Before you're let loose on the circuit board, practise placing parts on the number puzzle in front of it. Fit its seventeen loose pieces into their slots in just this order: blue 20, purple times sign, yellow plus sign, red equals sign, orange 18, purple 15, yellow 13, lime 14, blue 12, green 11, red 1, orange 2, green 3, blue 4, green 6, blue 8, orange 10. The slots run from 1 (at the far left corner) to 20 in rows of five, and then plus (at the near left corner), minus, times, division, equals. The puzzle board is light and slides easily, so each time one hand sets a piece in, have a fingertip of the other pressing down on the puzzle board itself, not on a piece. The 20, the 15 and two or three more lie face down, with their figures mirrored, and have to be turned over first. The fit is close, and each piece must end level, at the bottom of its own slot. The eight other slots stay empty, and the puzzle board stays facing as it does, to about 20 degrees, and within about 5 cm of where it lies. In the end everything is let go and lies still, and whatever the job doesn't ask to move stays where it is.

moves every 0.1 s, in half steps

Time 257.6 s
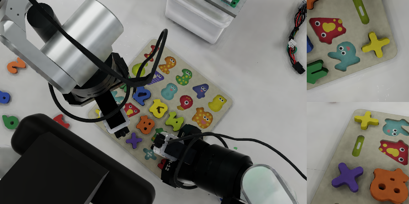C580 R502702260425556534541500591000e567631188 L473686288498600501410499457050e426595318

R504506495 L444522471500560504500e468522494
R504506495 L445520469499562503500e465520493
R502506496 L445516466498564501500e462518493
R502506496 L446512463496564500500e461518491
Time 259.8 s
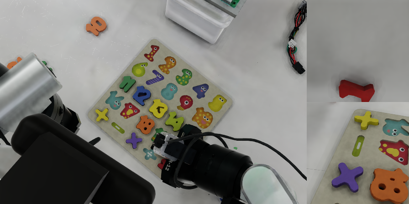C580 R502702260425556534541500591000e567631188 L452698273500600500414500551050e410606313

R502506496 L495576496e489552471
R502506496 L497536495e495526484
R504506495 L502508499
R504506495 L503500501
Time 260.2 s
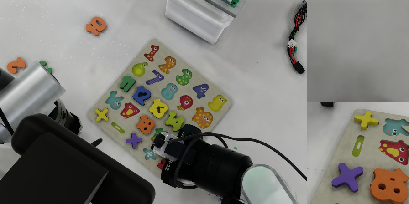C580 R502702260425556534541500591000e567631188 L451705272499600500414500550050e409612310

R502506496
R502506496
R504506495 L504500502
R504506495
R502506496
R502506496
R504506495
R504506495 L502500499500500500474
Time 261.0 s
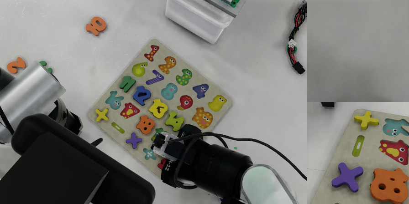C580 R502702260425556534541500591000e567631188 L452705272500600500414500550045e409612310

R502506496 L502500499500500500474
R502506496 L500500500500500500485
R504506495 L498500501500500500489
R504506495 L498500501500500500489
R502506496 L500500500500500500489
R502506496
R504506495
R504506495
R502506496
R502506496 L500488500
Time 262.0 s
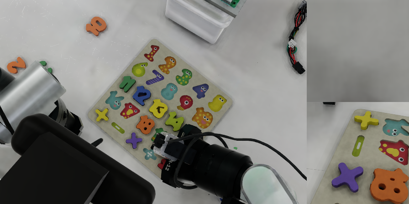C580 R502702260425556534541500591000e567631188 L452704272500600500414500550036e409611310

R504506495 L500476500
R504506495 L522446517501486502490
R502506496 L542422533503470501490
R502506496 L557410542505466497490
